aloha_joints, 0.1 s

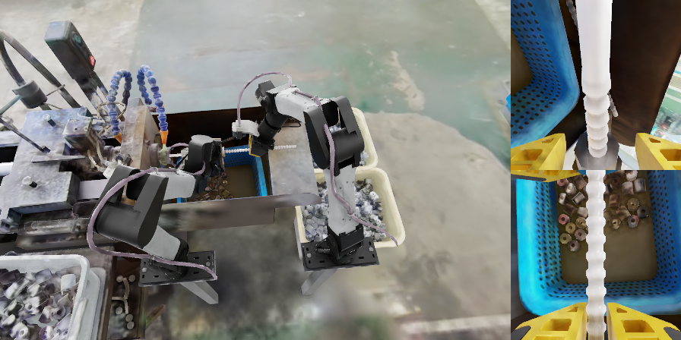R joints 20 119 86 -54 -30 -66, 341 -9 87, -14 50 -86, 99 0 -16, 10. L joints -22 86 25 23 -2 -104, 343 100 93, 76 -26 -60, 62 0 78, 44. Camera -197 9 922, 49 -2 -87, -8 -100 -2
[-0.382, 1.496, 0.443, 0.404, -0.036, -1.807, 0.46, 0.356, 2.078, 1.498, -0.943, -0.529, -1.150, 0.11]

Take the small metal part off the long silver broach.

[-0.381, 1.496, 0.442, 0.400, -0.030, -1.797, 0.41, 0.356, 2.078, 1.498, -0.943, -0.527, -1.151, 0.00]
